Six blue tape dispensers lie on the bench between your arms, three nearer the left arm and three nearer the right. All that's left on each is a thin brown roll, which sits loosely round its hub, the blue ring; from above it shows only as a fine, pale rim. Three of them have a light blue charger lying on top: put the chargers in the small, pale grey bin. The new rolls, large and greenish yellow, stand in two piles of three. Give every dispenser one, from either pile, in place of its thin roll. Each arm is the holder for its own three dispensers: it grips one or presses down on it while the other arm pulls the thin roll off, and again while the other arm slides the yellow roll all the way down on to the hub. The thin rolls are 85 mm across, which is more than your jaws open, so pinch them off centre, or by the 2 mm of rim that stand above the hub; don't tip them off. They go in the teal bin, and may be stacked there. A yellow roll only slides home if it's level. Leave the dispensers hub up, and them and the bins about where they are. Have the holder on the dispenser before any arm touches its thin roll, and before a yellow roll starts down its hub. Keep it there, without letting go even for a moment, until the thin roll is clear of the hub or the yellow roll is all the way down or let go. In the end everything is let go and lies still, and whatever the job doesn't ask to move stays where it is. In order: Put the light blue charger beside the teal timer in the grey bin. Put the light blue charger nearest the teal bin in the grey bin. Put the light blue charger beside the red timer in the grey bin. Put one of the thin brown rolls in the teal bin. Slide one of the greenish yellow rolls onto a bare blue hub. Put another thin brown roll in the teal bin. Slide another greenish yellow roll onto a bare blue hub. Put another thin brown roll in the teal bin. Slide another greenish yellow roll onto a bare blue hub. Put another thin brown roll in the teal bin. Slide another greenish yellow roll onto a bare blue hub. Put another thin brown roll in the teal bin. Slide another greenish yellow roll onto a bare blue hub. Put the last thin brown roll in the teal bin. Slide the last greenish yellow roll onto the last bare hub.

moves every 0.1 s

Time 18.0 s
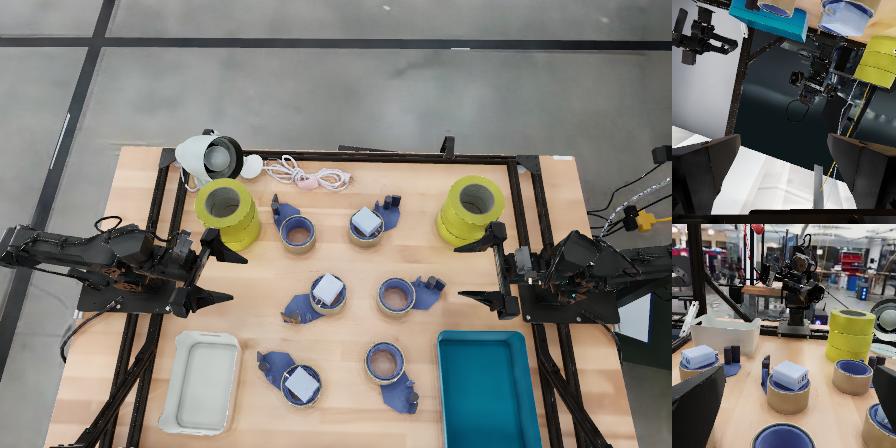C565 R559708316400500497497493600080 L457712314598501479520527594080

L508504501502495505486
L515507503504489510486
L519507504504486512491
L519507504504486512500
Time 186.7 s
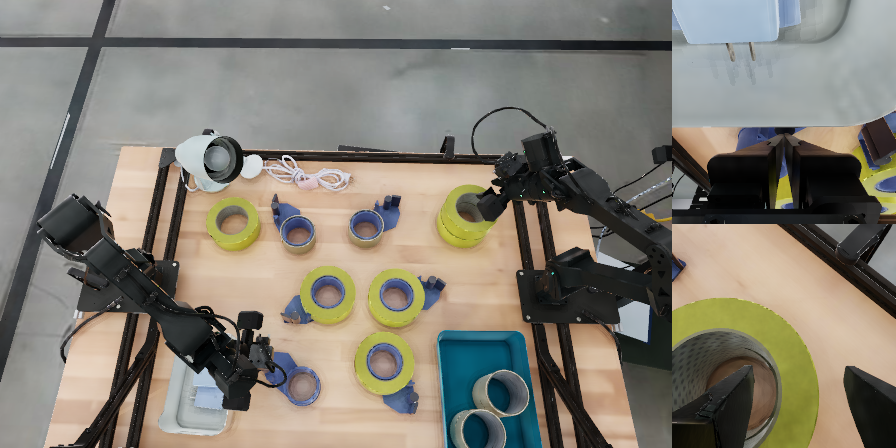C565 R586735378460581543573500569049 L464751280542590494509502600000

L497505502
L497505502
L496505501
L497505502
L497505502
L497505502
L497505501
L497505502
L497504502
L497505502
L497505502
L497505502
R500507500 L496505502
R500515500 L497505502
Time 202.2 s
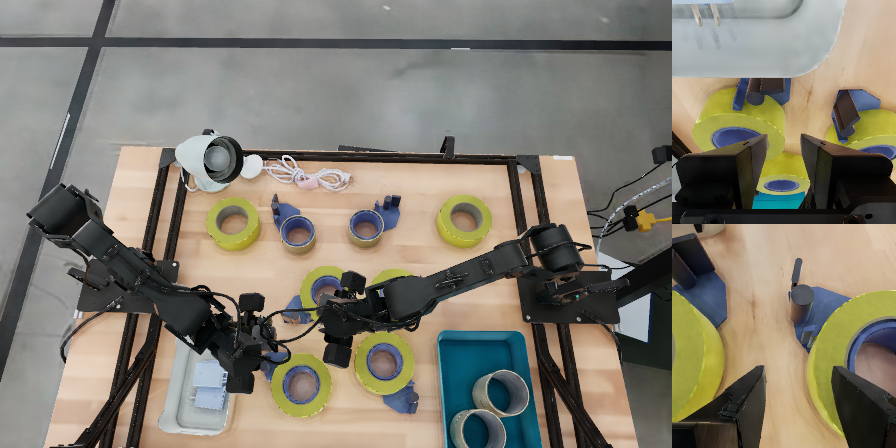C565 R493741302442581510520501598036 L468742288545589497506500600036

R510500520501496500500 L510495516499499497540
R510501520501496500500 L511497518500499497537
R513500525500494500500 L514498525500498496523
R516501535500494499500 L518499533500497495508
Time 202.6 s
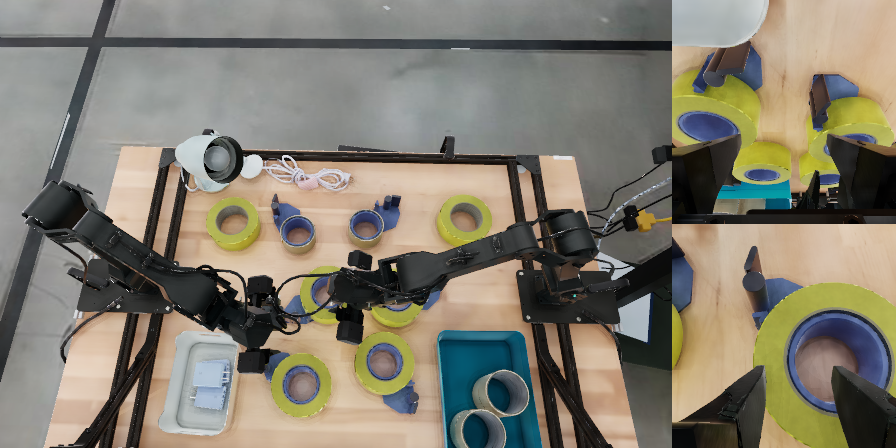C565 R498741312442581507513501599036 L473741297549587498504500600079

R510500521500496500500 L511500520500499497500
R510500519501496500500 L511500519500499496500
R513500526501495500500 L514499525500499495500
R516500534501494500500 L518499532500498495500
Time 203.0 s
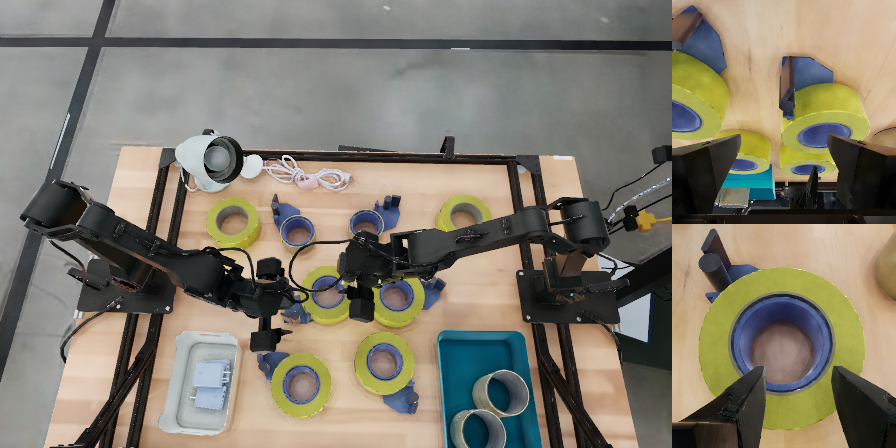C565 R503741322442581504507501600036 L478741307554584499501500600079

R510500520500496500500 L512499519500499497500
R510500520500496500500 L511500519500499497500
R513500526501494500500 L514500525500498496500
R517501534501494500500 L518501532500498495500
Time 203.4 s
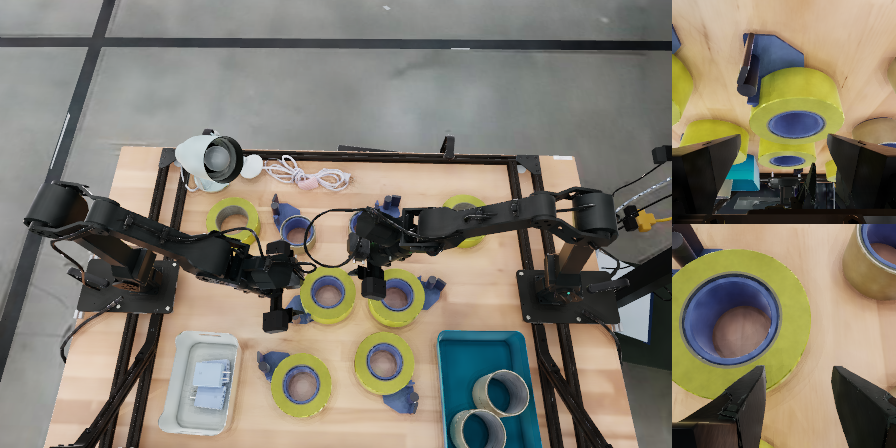C565 R508741332442581500500501600036 L484741317558581501499500600079

R510499521501496500500 L511501519500499497500
R510500521500496500500 L512499519500499496500
R513499526500494500500 L515501525500498496500
R517500534501493500500 L518500533501498495500
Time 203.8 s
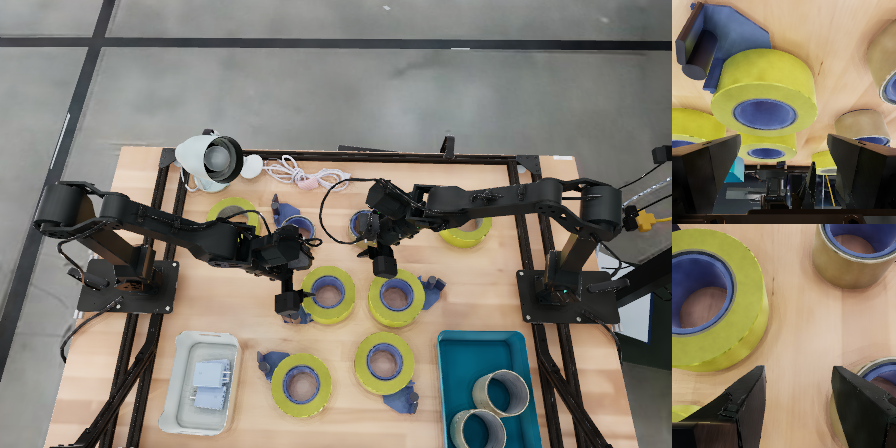C565 R513740342442581496494501600036 L489742327562578502496500600079

R511500520501496500500 L511499520500499496500
R510500520500496500500 L511499519500499496500
R513499526500495499500 L515501525500498496500
R516499534501494500500 L518501533501498495500
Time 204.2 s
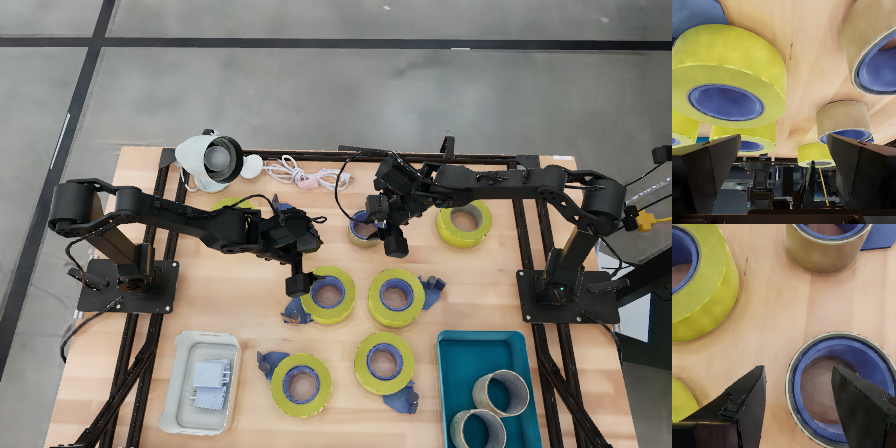C565 R518740352442581492487501599036 L495742337567575504494500600079

R510500521501496500500 L512499520501499496500
R510501520501496500500 L512500519500499497500
R513501526501495500500 L515501525500498496500
R517502534500494500500 L519500533500498494500
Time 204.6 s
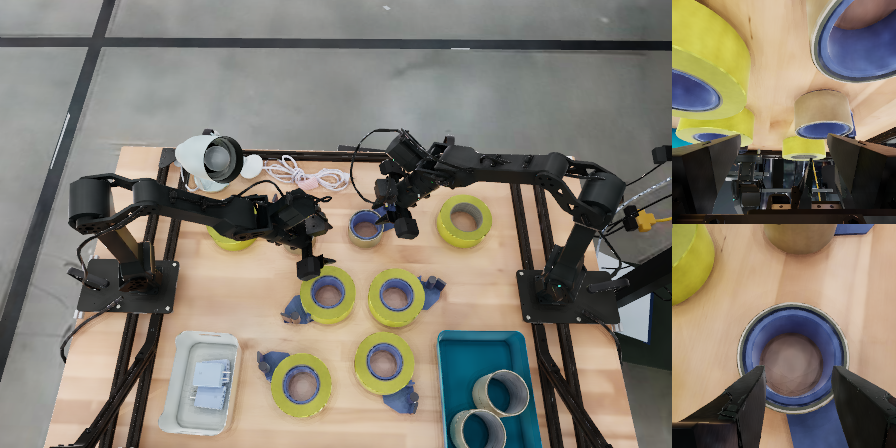C565 R523740362443581489481501598036 L500743346570571506491501600079

R510500521500496500500 L512500520500499496500
R508502517500496500500 L510502516501499497500
R509505517500496499500 L511504517501499497500
R510505520501496499500 L511503519501499497500
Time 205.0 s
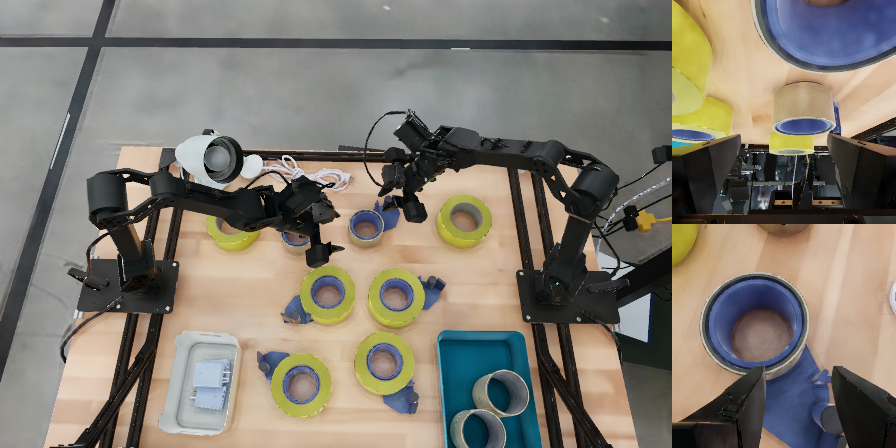C565 R527741370444581485476501597036 L504745354573568508489500599079

R507503516501497500500 L509503516500499498500
R505503512500497500500 L508502512500499498500
R503502507 L505501507
R502505504 L503502504
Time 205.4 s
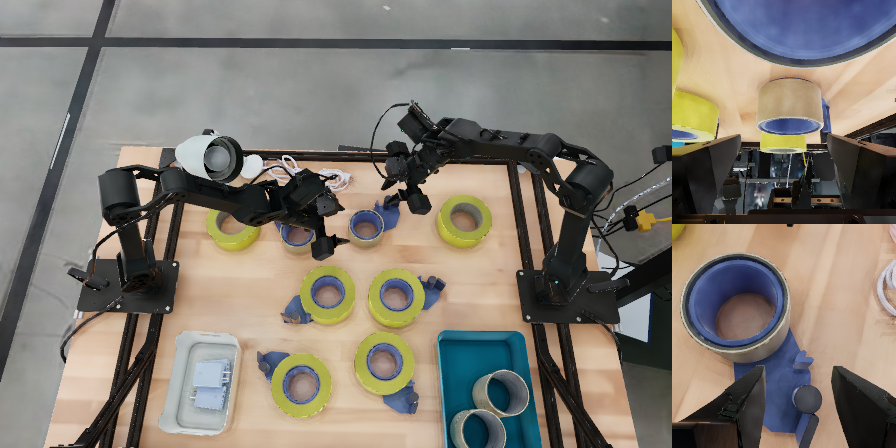C565 R529742374444581483472501596036 L507746358574566509488500599079

R502505504 L502505503500500499500
R502507504500499500500 L502505504
R501506502 L502505502500500499500
R502505503500498500500 L502504502
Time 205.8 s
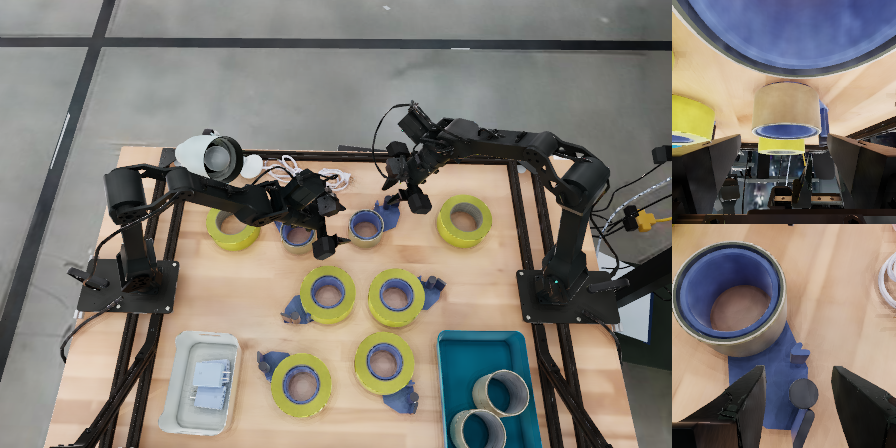C565 R530745375444581482472501596036 L507748359575566509488500599079

R501503503 L501504502500500499500
R501504503 L502503503
R501504502 L502503502501500499500
R501502502 L501502501
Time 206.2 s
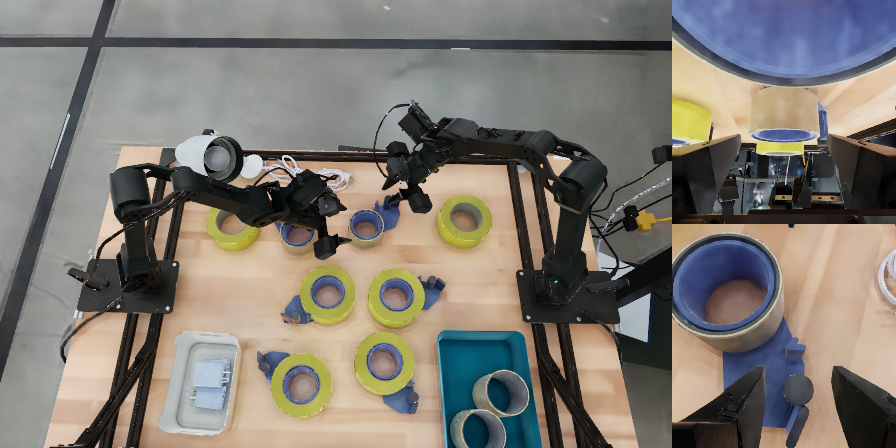C565 R530746376445581482471501596036 L508749360576565509488500599079

hold
hold
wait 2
R500507499501499499500
R499512500
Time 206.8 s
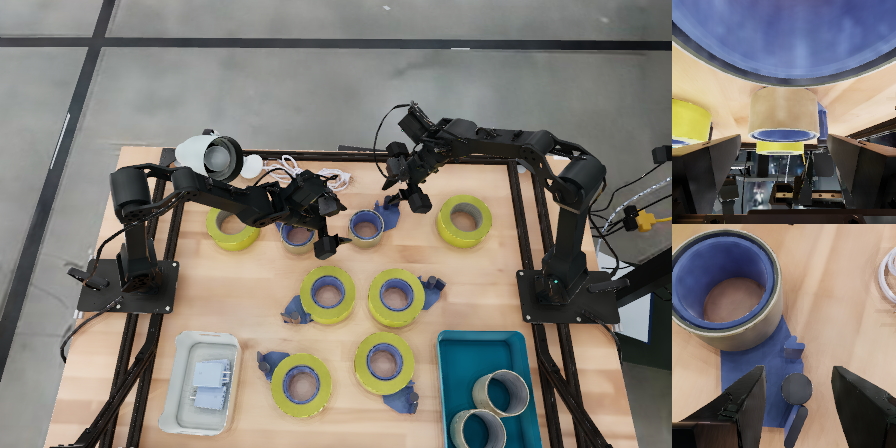C565 R530747376445582482470501595036 L508749360576564509488500599079

R500513500502500499500
R500508500
R500506500
R501506500
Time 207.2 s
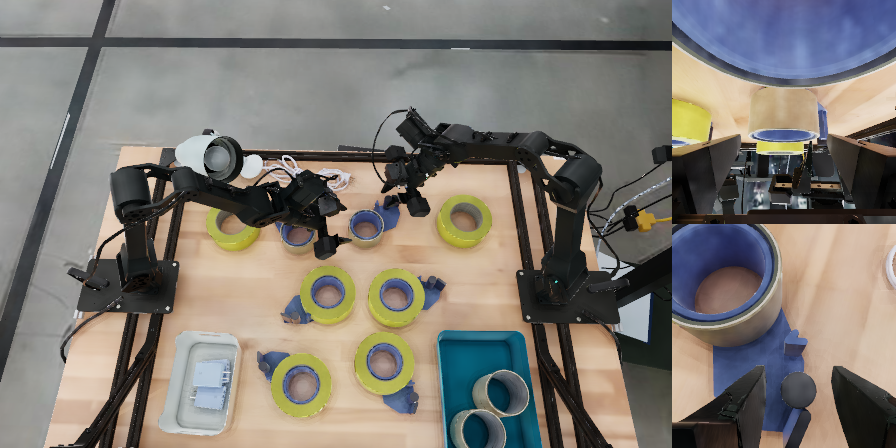C565 R530751376445582483470499595036 L508749360576564509488500599079

R501507500
R501506500
R500506500
R500506499
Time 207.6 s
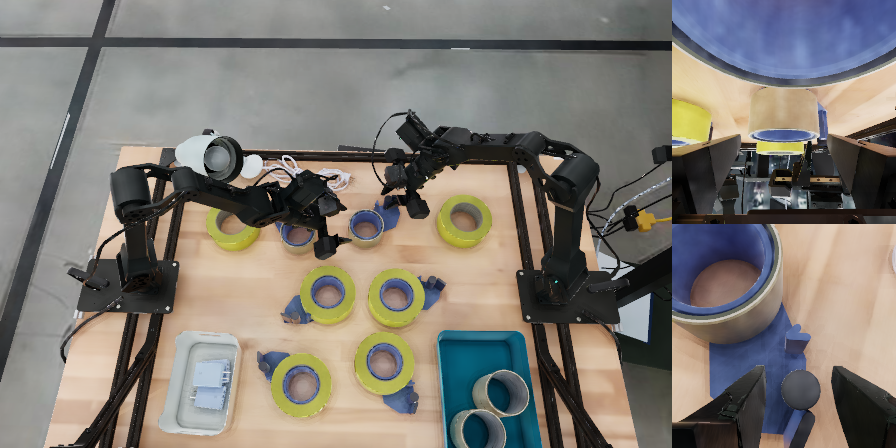C565 R530753376445582483470499595036 L508749360576564509488500599079

R500505500
R501504500
R501502500
hold
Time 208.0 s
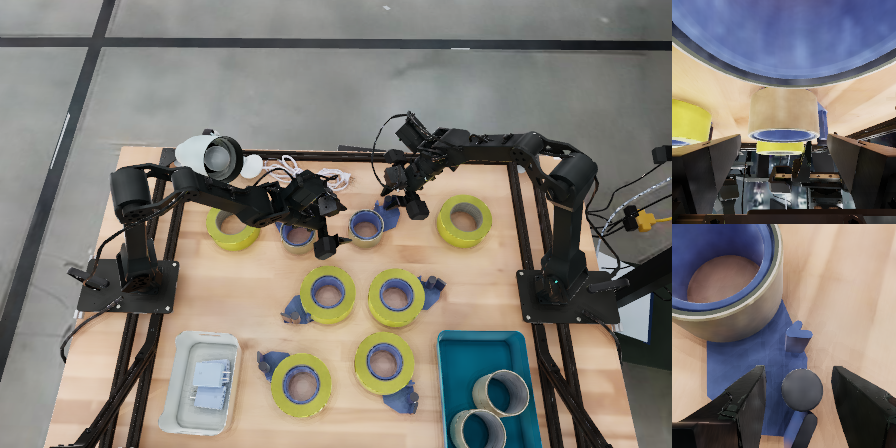C565 R530754376445582483470499595036 L508749360576564509488500599079

R501500500500500500465
R501500501500500500465
R501500500500500500477
R500500500500500500482
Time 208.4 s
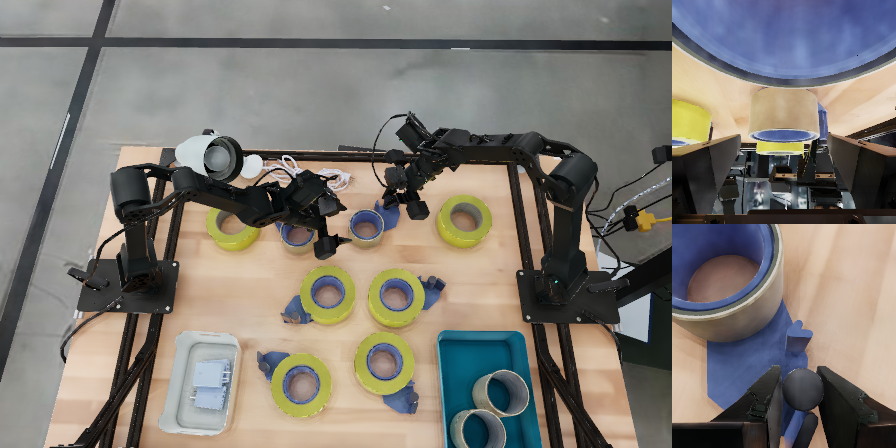C565 R530754376445582483470499595019 L508749360576564509488500599079

R500500500500500500482
R500500500499500500482
hold
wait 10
L506505501499500499500
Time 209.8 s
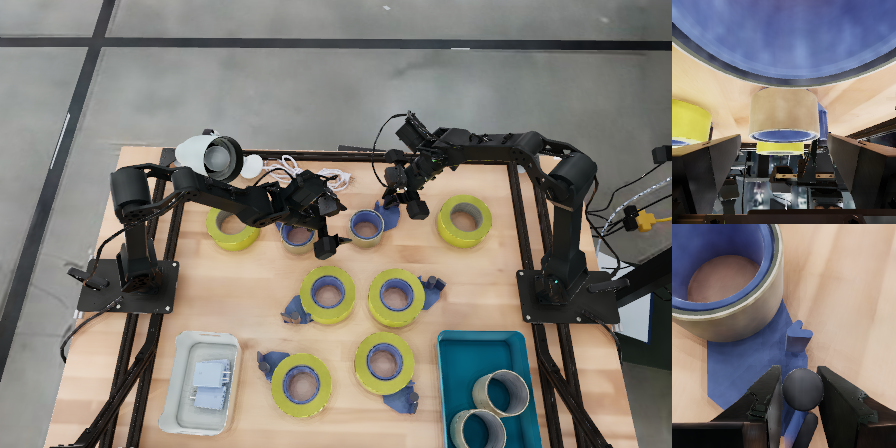C565 R530754376445582483470500595019 L508750360576564509488500599079

L512511502
L515515502
L516514502
L509509502
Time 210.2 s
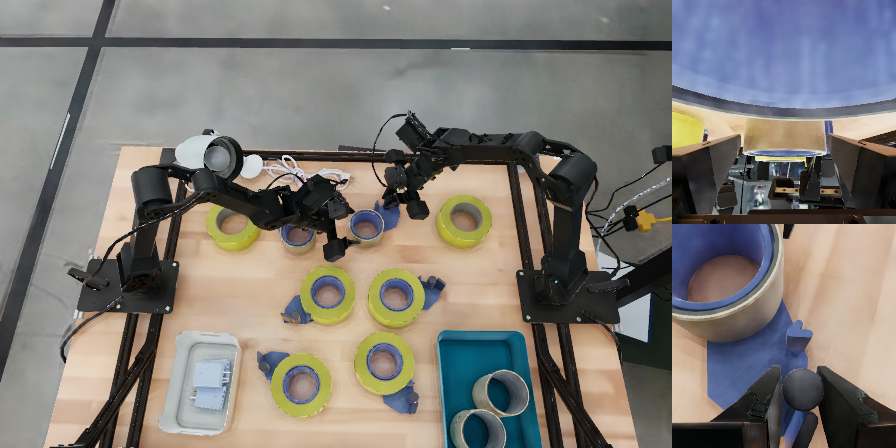C565 R530754376445582483470500595019 L514755361576564509488501599079

L504502501
hold
hold
L500500500500500500460
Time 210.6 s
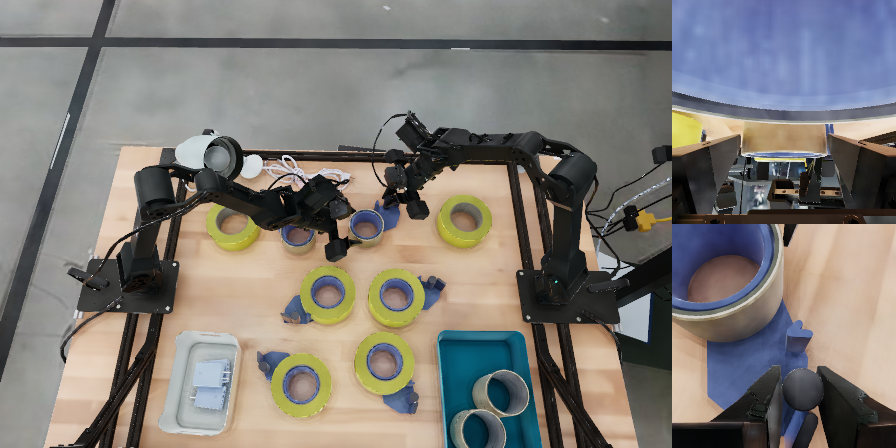C565 R530754376445582483470500595019 L514755361577564509488501599078

L500500500500500500460
L499501500500500500460
L500500500500500500460
L500500500500500500460
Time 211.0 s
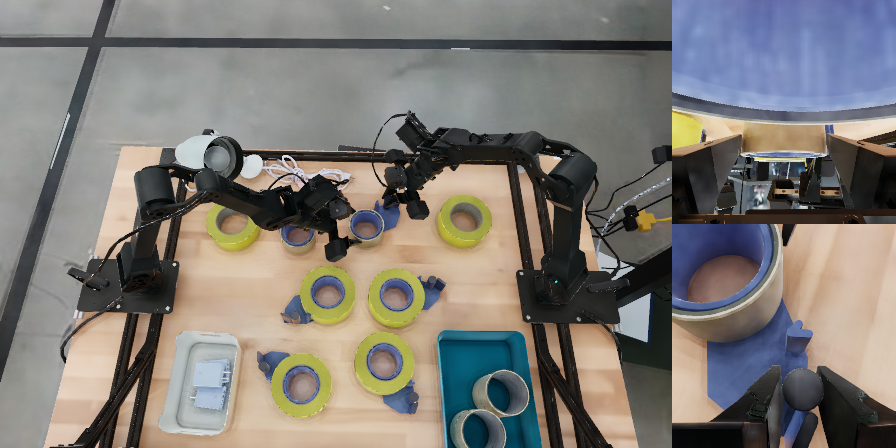C565 R530754376445582483470500595019 L514755361577564509488501599077

L500492500
L499485500
L500479500
L501477499
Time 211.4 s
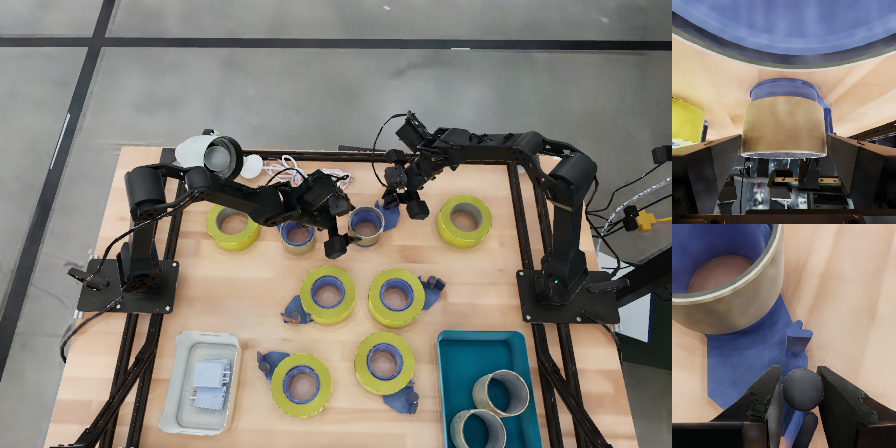C565 R530754376445582483470500595019 L514750361576564509488501599077

L501477499
L500477501
L500478500
L500478500
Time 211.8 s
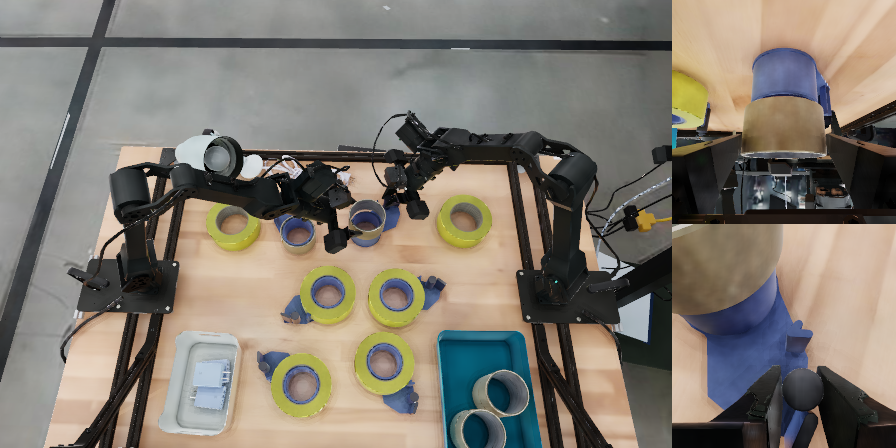C565 R530754376445582483470500595019 L514741361576564509488501599077

L500487500
L501495500
hold
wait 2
R500500500500500500518
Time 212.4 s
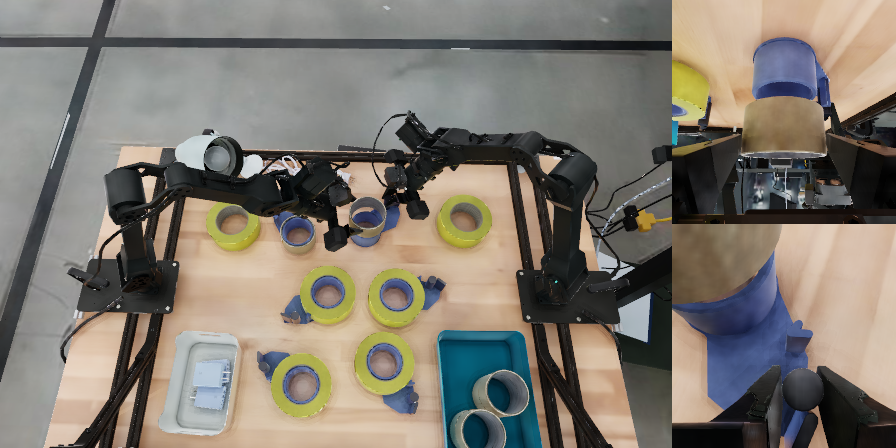C565 R530754376445582483470500595019 L514739361576564509488501599077

R500500500500500500518
R501501500500500500516
hold
hold
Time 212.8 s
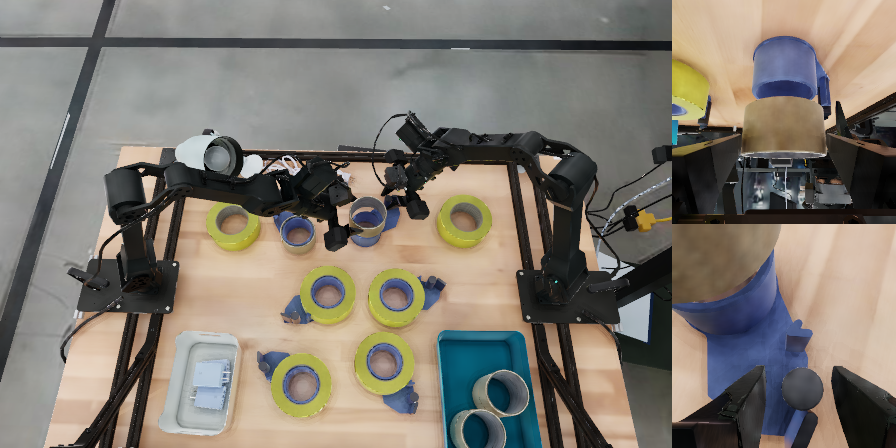C565 R530754376445582483470500595036 L514739361576564509488501599077

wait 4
R500490500
R500480500
R500469497501496499500
R501466492501492499500
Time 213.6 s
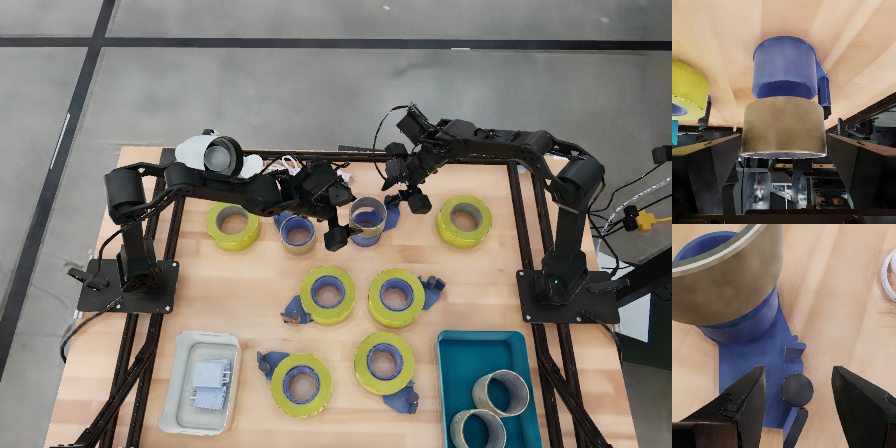C565 R531746375446582482467499594036 L514739361576564509488501599077

R501474494501492499500
R503480485501491499500
R504480477501490499500
R505479471501488498500
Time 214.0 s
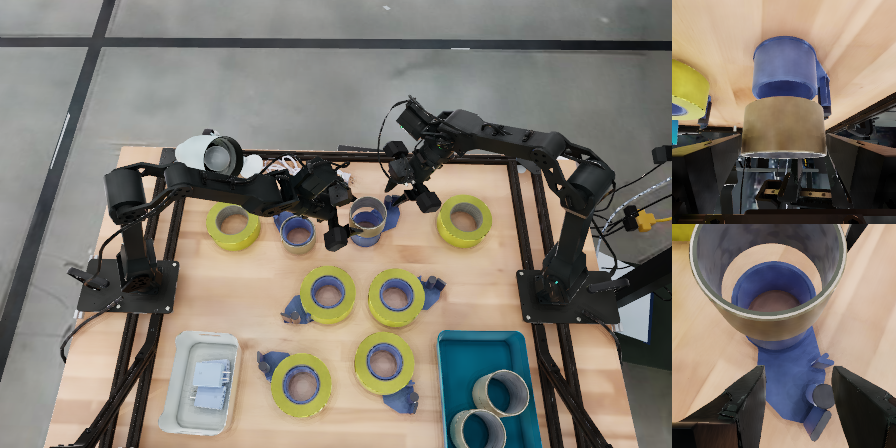C565 R532736368451583475454499589036 L514739361576564509488501599077

R506483469501488498500 L498499494
R506486466501488499500 L495500485
R506489465501488499500 L494499482
R504493478500492499500 L496500488
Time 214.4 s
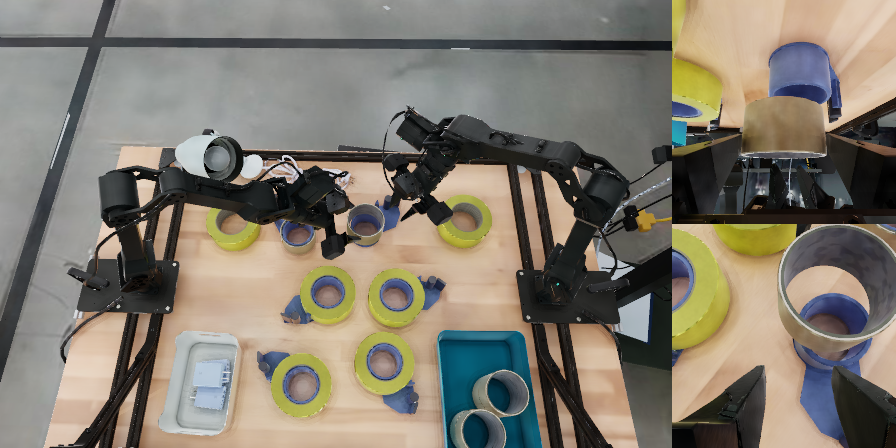C565 R535731355456584469440499580036 L513739356576564509488501599077

R504495477500492498500 L501500484499500501490
R506494470501490498500 L504499477
R506493462501487499500 L506498471
R504496476501492499500 L504498482
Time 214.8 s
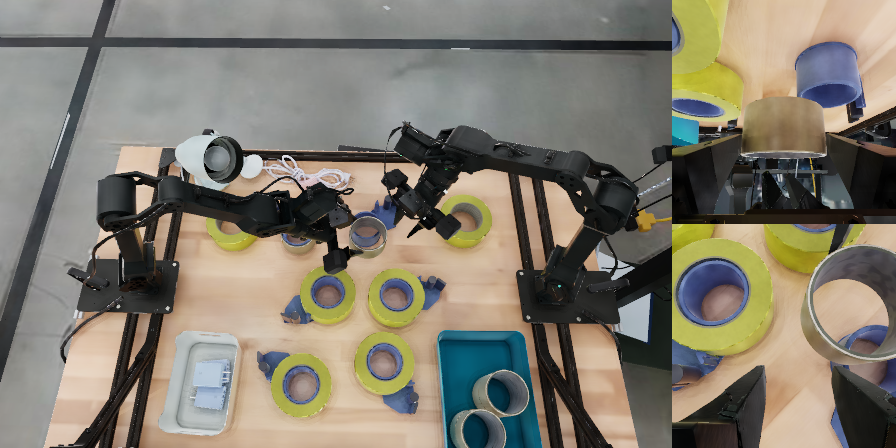C565 R537728344463585464430499571036 L514739347576565508488501599077

R504497479501493499500 L511498486
R504497477501492499500 L517498487
R504497475501492499500 L518497485
R504498480500493499500 L514499488
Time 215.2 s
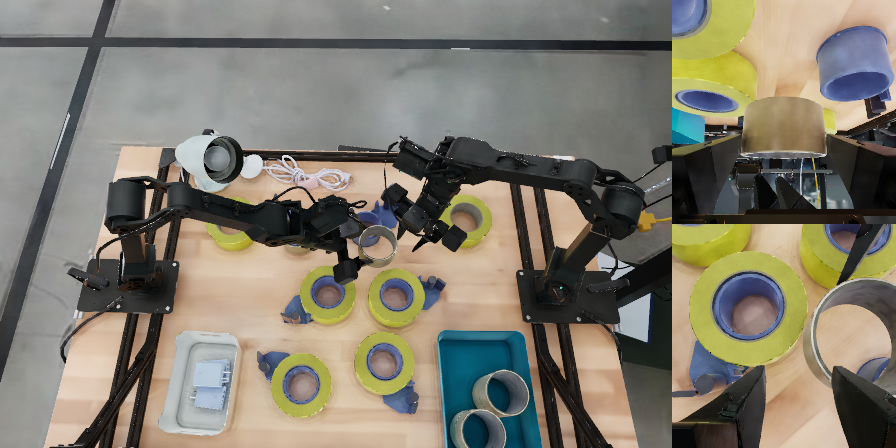C565 R539727335467586461423499564036 L520738342576564508488501599077

R503499488500496500500 L509499493
R501501492500497500500 L509499496
R501503494 L509499498
R501503495500498500500 L509498499
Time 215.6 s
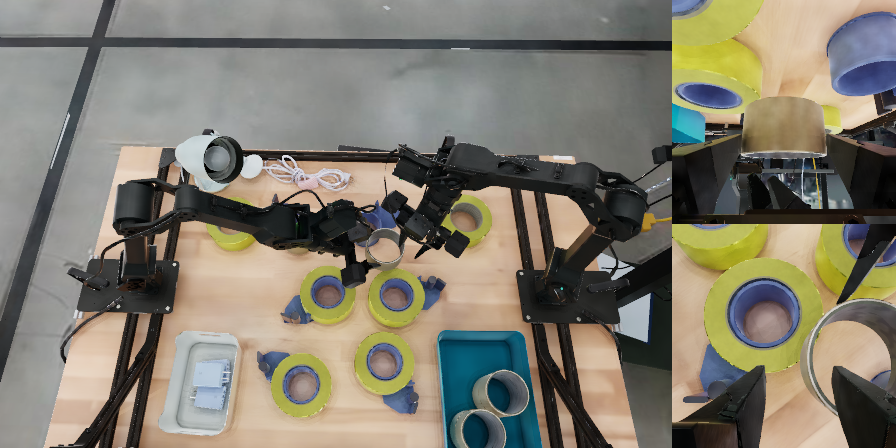C565 R540727332469586460420500561036 L523738340576565509488501599077

R501504497 L508499499
R501502497501499499500 L506499500
R501502497500499499500 L505499500
R500501497500498500500 L505499500
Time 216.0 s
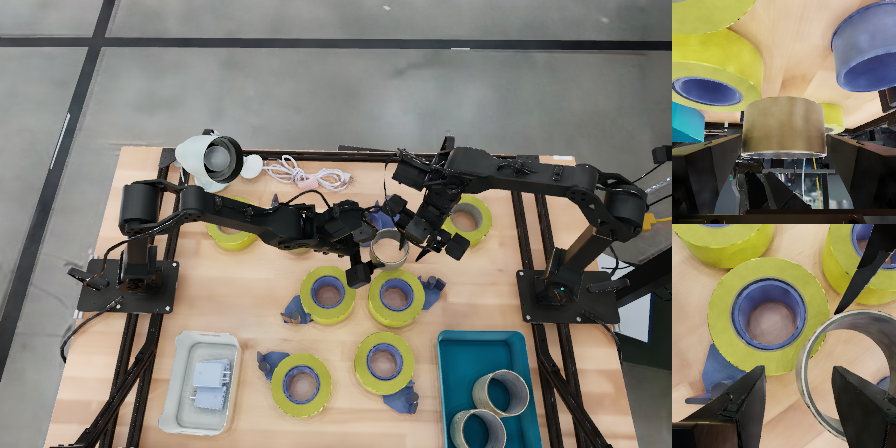C565 R540728331470587460419500559036 L526738340576565509488501599077

R500502498 L505500499
R501503497 L505499499
R501502498 L503500500
hold
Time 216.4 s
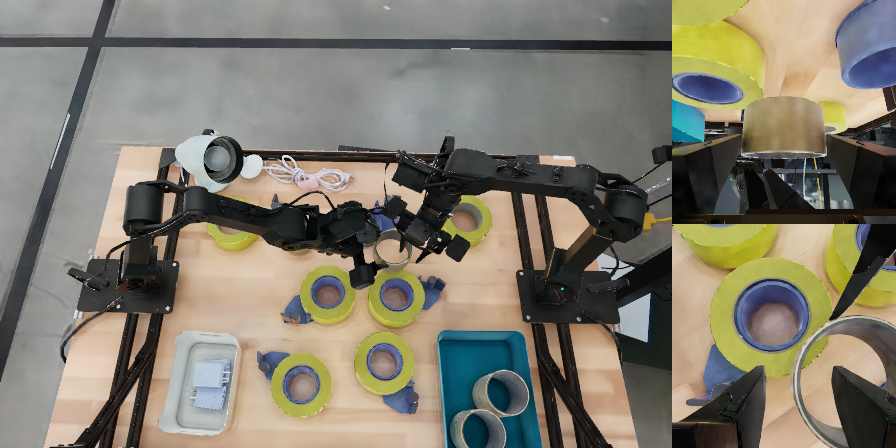C565 R540729330470586459419499558036 L527738339576565508488501599077

hold
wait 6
R499506500501499500500
R500510500
R501512500
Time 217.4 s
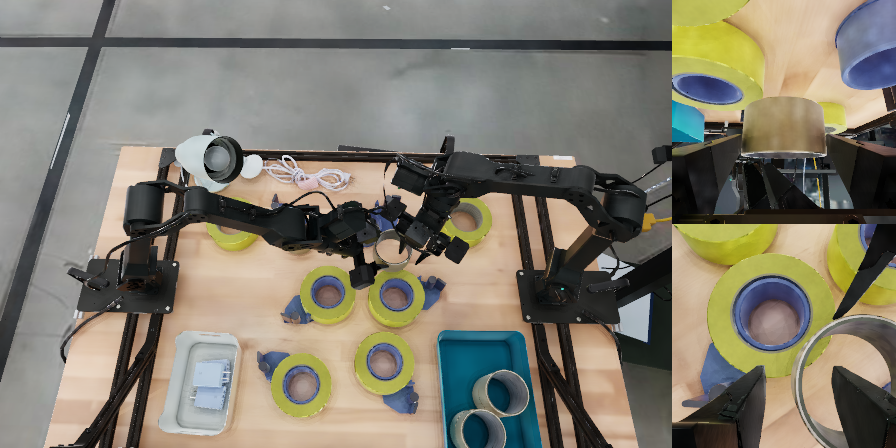C565 R540731330471587460418499558036 L527738340576565509488501599077

R500507500
R500506500
R500506500
R500506501
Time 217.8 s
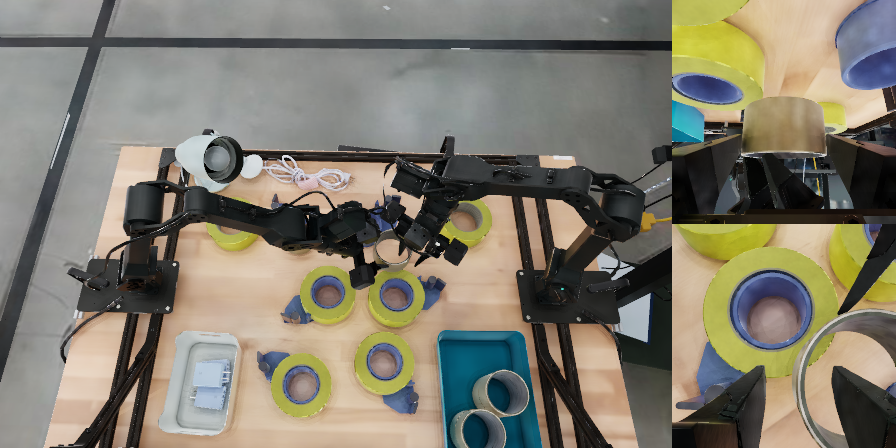C565 R540734330471587460418499558036 L527738340576565509488501599077

R500505500
R500505500
R500505500
R500505500
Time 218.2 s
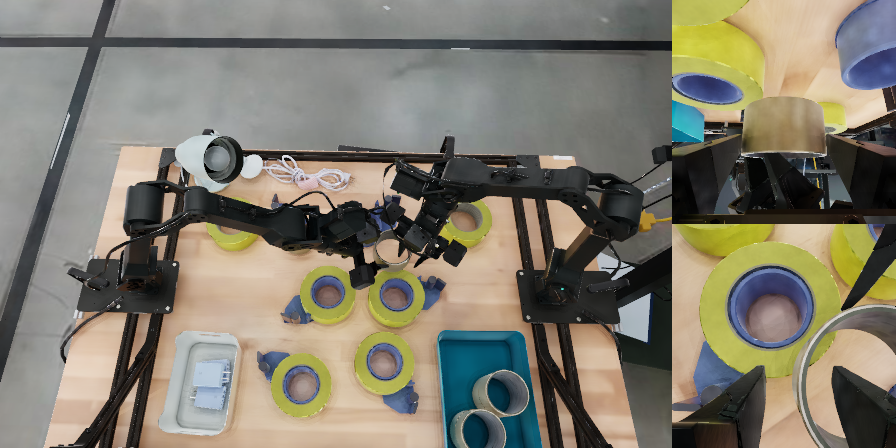C565 R540735330471587460418499558036 L527738340576565509488501599077

R500503500
hold
R501500499500500499464
R500500500500500499464
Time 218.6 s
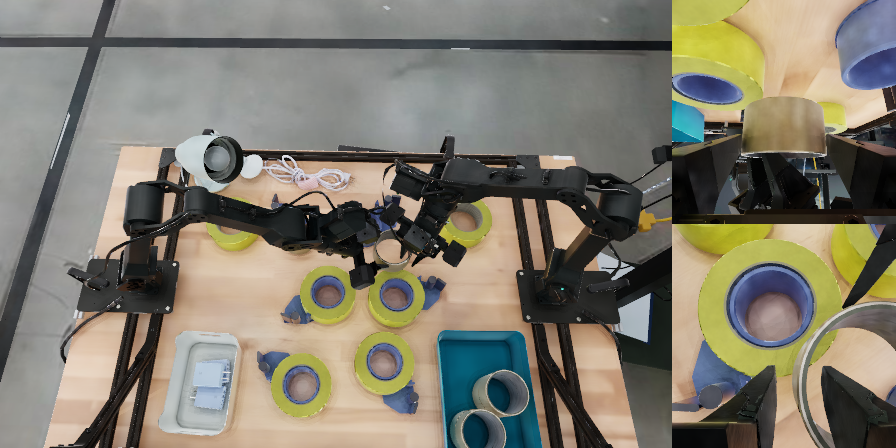C565 R540736330471587460418499558015 L527738340576565509488501599076

R500500500500500500476
R500500500500500500495
hold
hold
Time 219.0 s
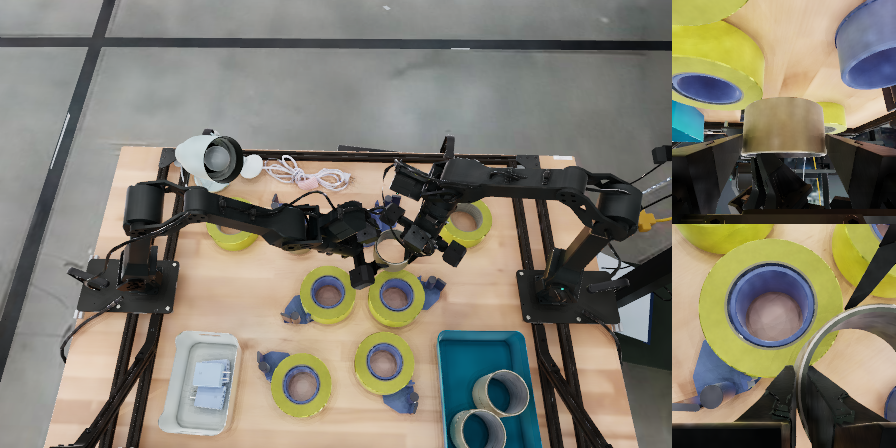C565 R540736330471587460418500558005 L527738340576565509488501599075

hold
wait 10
L499500500499500500514
L500500500500500500506
L500500500500500500505
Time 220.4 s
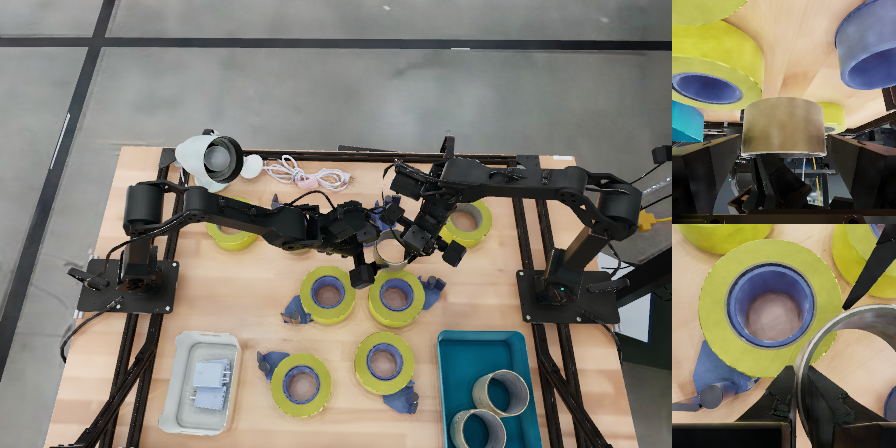C565 R540736330471587460418500558005 L527738340576565509488501599079

hold
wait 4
L492493499
L484488498
L475484498500498501500
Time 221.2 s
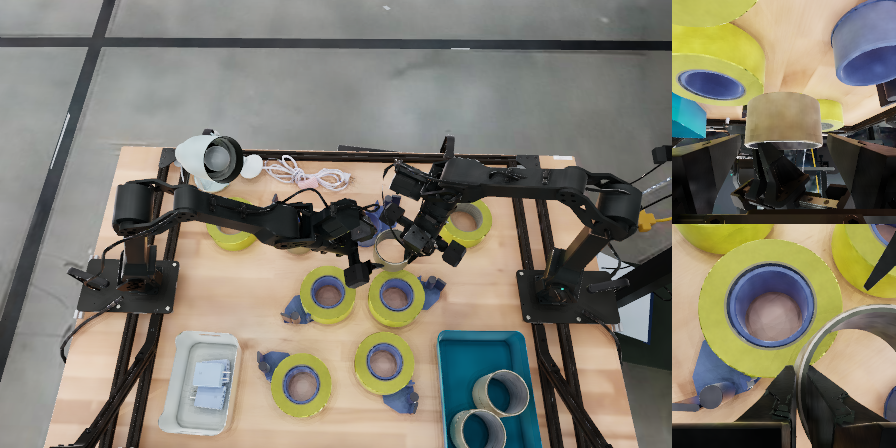C565 R540736330471587460418500558005 L523734339576564509488501599079

L470483499499496502500
R500494497500498500496 L466490504499494503469
R499488495500496500496 L464498507499493504469
R499484494500495500496 L463503509499492504480
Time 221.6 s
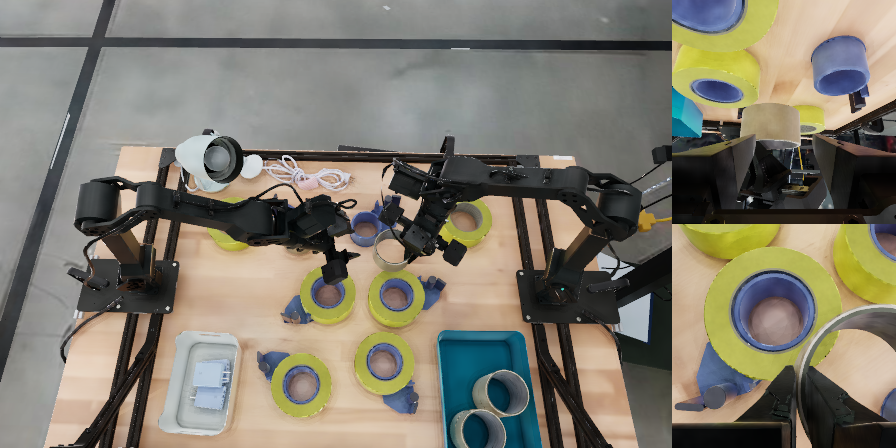C565 R540733329473587459417500555005 L510730341572568514480502598050

R499490496501497501496 L477502505500495502500
R498490489501496500496 L478503506500495502500
R498487480500493500496 L471506508499494503500
R498482476499492500496 L464508510499493504500
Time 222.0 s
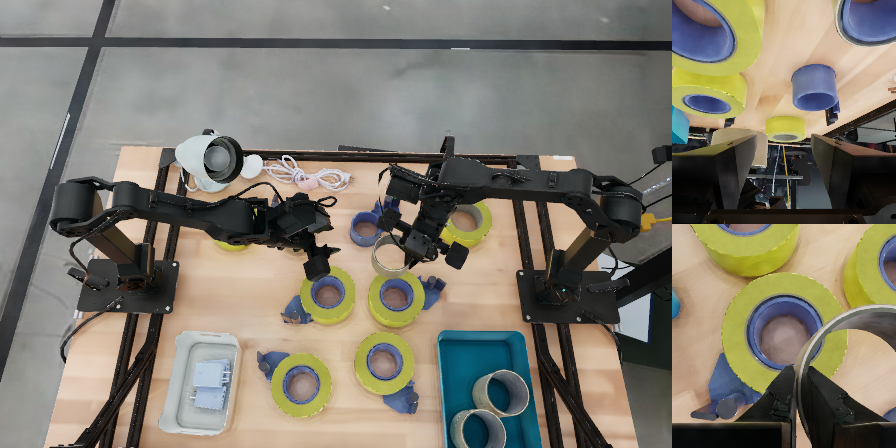C565 R540728323476587457413499549005 L499732343569570519472501596049

R499490485499495500496 L477505507499495502500
R500491483500495500496 L477505507499495502500
R502491477500494500496 L470507508499493503500
R503489471500492500496 L464509510499492504500
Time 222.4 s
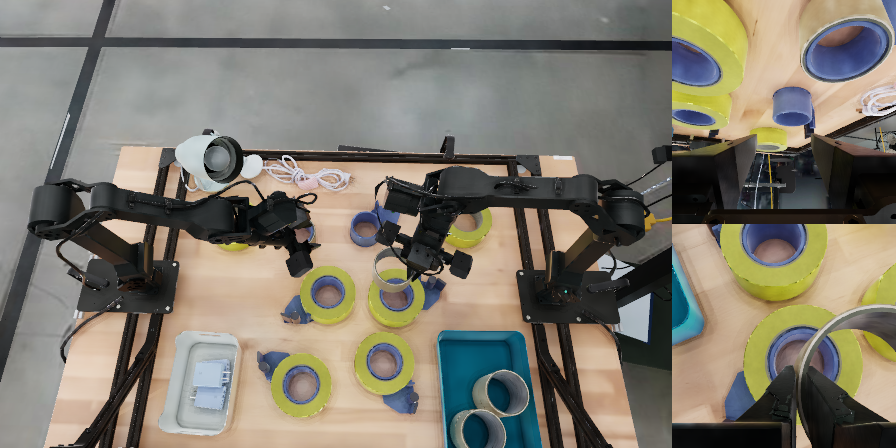C565 R540724315480587455409500541005 L488734346564573524463501593049

R502493482500495500496 L476506507499495502500
R504494482500495500496 L477506507499495502500
R507493478500494500496 L470508508499494503500
R509492472500492500496 L464509509498493503500
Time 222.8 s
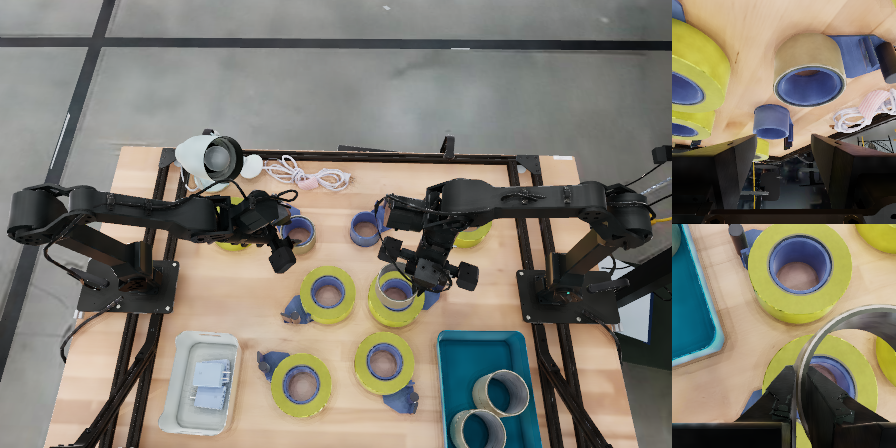C565 R543722306484587453406500533005 L476736349560575528456501590049

R506495482500494500496 L476506507499495502500
R509496483500494500496 L478506506499495502500
R513495479500493500496 L471508507499494502500
R516495474500492500496 L464511509498492503500
